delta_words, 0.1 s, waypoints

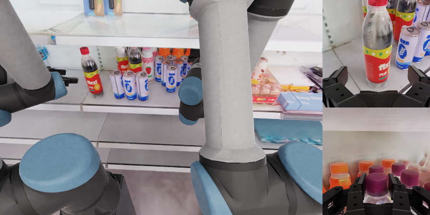R 199 306 655, 38 0 93, 93 0 -38, 31. L -353 354 550, 56 47 68, 78 0 -63, 85. Camera 501, 1 69 73, 100 -1 0

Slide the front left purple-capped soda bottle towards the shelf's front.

R left 43 up 1 near 58 ccw 5 close 31 L right 0 tipaway 0 open 1
